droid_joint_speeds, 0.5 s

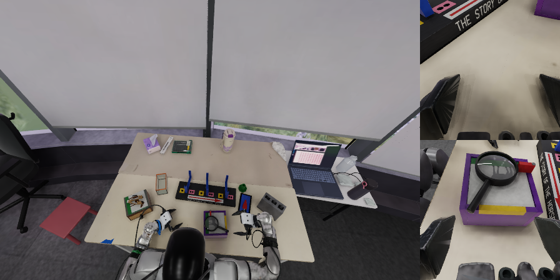R joints -16 -72 13 15 40 -21 91, 214 -196 101, -5 84 -54, 99 11 9, 81. L joints 7 33 -2 -15 -9 10 -45, 245 118 16, 58 -70 -43, -79 -61 -8, 81. Camera -56 -62 1019, 67 3 -74, 8 -100 3

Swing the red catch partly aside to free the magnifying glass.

[-1.23, -0.02, 0.86, -1.31, -0.78, 1.32, -0.15, 0.00, 0.00, 0.00, 0.00, 0.00, 0.00, 0.00, 0.00, 0.00]
